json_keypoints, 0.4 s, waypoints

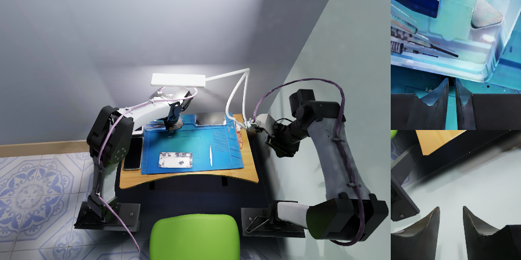R 204 -303 183, 8 24 -97, 93 -38 -1, 27. L 370 98 22, 33 14 -93, 36 -93 -1, 8. Camera -106 -11 845, 50 1 -87, 4 -100 1
{"right": {"points": [194.2, -331.3, 298.7, 182.2, -293.9, 182.9, 225.9, -311.6, 182.3]}, "left": {"points": [329.6, 80.7, 134.0, 374.7, 84.9, 22.0, 364.6, 110.8, 22.4]}}

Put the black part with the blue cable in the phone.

{"right": {"points": [194.1, -331.3, 298.6, 181.7, -293.6, 182.8, 226.3, -311.9, 182.1]}, "left": {"points": [312.5, 72.5, 145.7, 368.4, 83.4, 37.4, 340.9, 122.8, 37.9]}}
